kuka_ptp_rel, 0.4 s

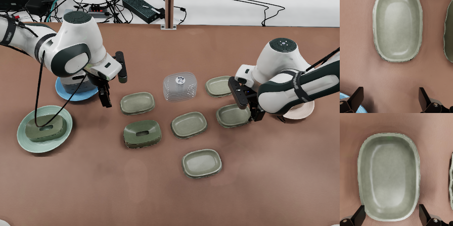R joints 4 27 19 -129 -19 154 -68, 485 -309 9, 0 0 -100, 97 26 0, 88. L joints -10 27 -21 -119 13 141 37, 503 238 62, -3 -2 -100, -97 -23 4, 88. Camera 0 0 802, 51 0 -86, 1 -100 1

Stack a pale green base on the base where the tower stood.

R: PTP_REL {A1 -0.01, A2 0.05, A3 -0.01, A4 -0.02, A5 -0.06, A6 0.07, A7 0.04}
R: GRIP(88.4)
L: PTP_REL {A1 -1.68, A2 2.12, A3 0.09, A4 1.22, A5 0.99, A6 0.51, A7 -2.55}
